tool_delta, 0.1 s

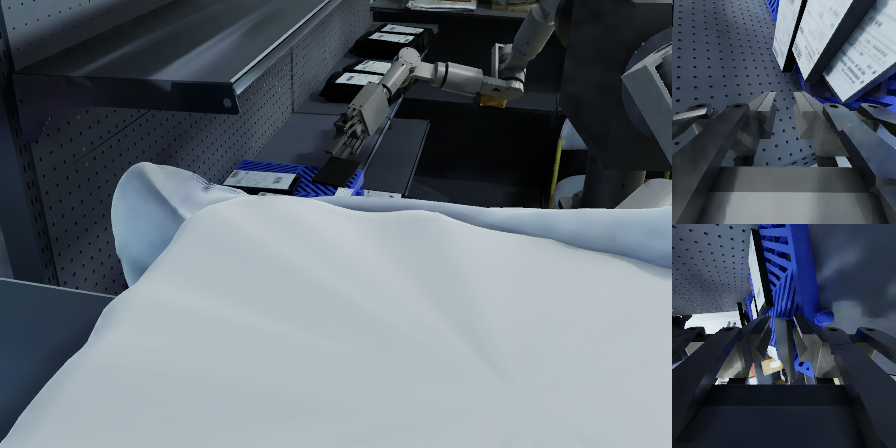R -4 646 1545, -54 46 -70, 28 89 36, 25. L -277 574 927, -51 41 75, 22 91 -35, 20. Base. Camera 712, 0 47 88, 100 0 0

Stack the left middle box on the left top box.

R503497479507500499503 L500500500500500500501 B500500500
